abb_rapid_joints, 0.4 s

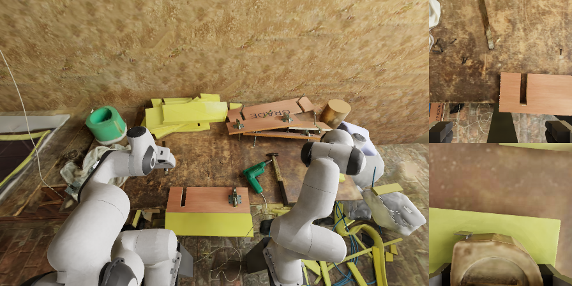R joints -20 52 -28 -93 33 136 -17, 480 -785 48, 0 0 -100, -3 -100 0, 58. L joints 1 -39 -1 -158 0 119 45, 332 308 328, 2 1 -100, 0 -100 -1, 78. Camera -117 35 1091, 62 -2 -79, -4 -100 -1
T_ROB_R: MoveAbsJ [-20.3,51.9,-28.4,-92.8,32.9,136.1,-17.2], vmax, fine, tool0;
T_ROB_R: g_MoveTo 58.5;
T_ROB_L: MoveAbsJ [1.1,-39.3,-0.9,-157.6,0.2,119.3,45.3], vmax, fine, tool0;
T_ROB_L: g_MoveTo 77.9;

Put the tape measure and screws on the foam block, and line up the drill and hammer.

T_ROB_R: g_MoveTo 76.6;
T_ROB_L: g_MoveTo 78.0;
